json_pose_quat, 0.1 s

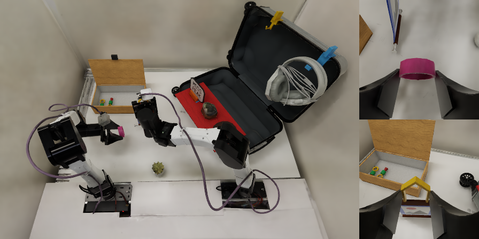R 341 145 233, 95 28 -9, 28 -96 -2, 44. L 262 273 102, 27 -90 -33, -95 -31 8, 56. Camera -180 5 950, 52 -2 -86, -2 -100 2
{"right": {"position": [0.341, 0.145, 0.233], "rotation": [0.102, -0.733, -0.100, -0.665], "gripper": 0.044}, "left": {"position": [0.262, 0.273, 0.102], "rotation": [0.364, 0.674, -0.461, 0.449], "gripper": 0.056}}

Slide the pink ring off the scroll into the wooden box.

{"right": {"position": [0.338, 0.149, 0.250], "rotation": [0.119, -0.701, -0.089, -0.697], "gripper": 0.000}, "left": {"gripper": 0.015}}
